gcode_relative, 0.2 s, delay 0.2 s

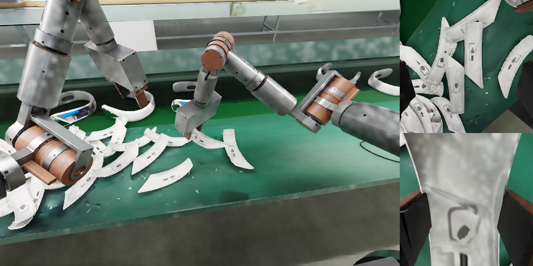R 628 -75 86, 22 16 -96, 59 -81 0, 44. L 635 88 240, 13 -14 -98, -76 -65 -1, 72. Base. Head -10 43. Camera 149 -15 532, 72 -13 -68, -18 -98 0

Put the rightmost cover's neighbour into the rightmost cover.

T1 G91 G1 X-0.1 Y-1.4 Z-0.5 A0.1 B0.3 C-0.8 S41.7
